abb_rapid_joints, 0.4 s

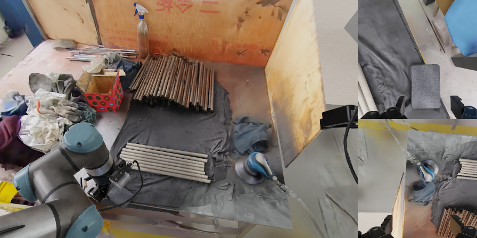R joints 46 -127 110 -94 -70 -42, 375 -356 424, 48 2 -88, -4 100 0, 88. L joints 51 -100 142 -132 -90 -104, 333 206 59, 0 0 -100, -91 42 0, 72. Camera 78 -43 754, 65 7 -76, 10 -99 0
T_ROB_R: MoveAbsJ [45.7,-127.0,109.8,-93.9,-69.6,-42.4], vmax, fine, tool0;
T_ROB_R: g_MoveTo 87.6;
T_ROB_L: MoveAbsJ [51.1,-100.0,141.7,-131.9,-90.0,-104.2], vmax, fine, tool0;
T_ROB_L: g_MoveTo 71.8;

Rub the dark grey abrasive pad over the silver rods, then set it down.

T_ROB_L: MoveAbsJ [49.8,-96.4,144.3,-138.4,-90.0,-105.5], vmax, fine, tool0;
T_ROB_L: g_MoveTo 69.6;
